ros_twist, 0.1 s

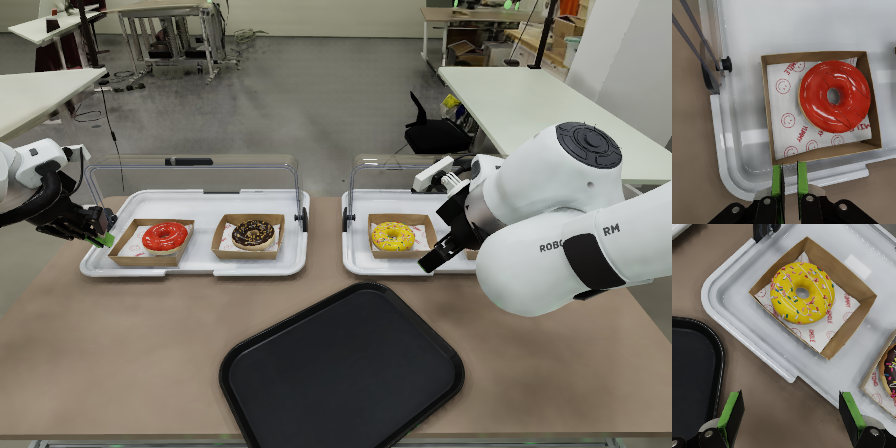R 467 -202 96, 47 19 -86, 63 -76 17, 87. L 517 443 85, 34 -26 -91, -8 -97 25, 16. Camera -44 -3 566, 78 -1 -62, -1 -100 1

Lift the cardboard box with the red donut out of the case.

right_twist: {linear: {x: 0.000, y: 0.000, z: 0.000}, angular: {x: 0.00, y: 0.00, z: 0.00}}
right_gripper: {position: 0.087}
left_twist: {linear: {x: 0.010, y: 0.033, z: 0.007}, angular: {x: -0.04, y: 0.04, z: 0.07}}
left_gripper: {position: 0.016}
